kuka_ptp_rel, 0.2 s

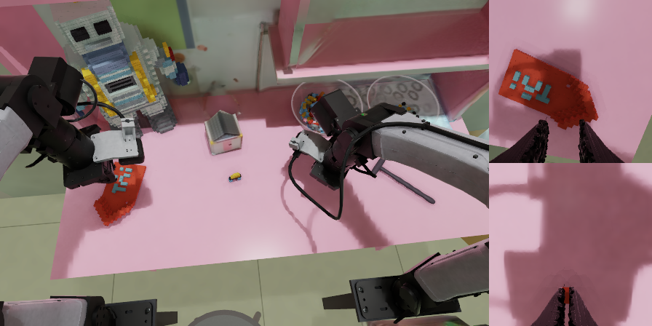R joints 24 93 57 -46 -4 -28, 268 -178 42, 9 10 -99, 79 -61 1, 6. L joints -6 87 77 -78 8 72, 261 261 159, 2 -13 -99, -98 -19 1, 24. Camera 2 24 704, 43 -4 -90, -9 -100 0

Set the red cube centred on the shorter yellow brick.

R: PTP_REL {A1 3.82, A2 3.28, A3 5.91, A4 -2.43, A5 -0.07, A6 -2.47}
R: GRIP(1.8)
L: GRIP(24.4)
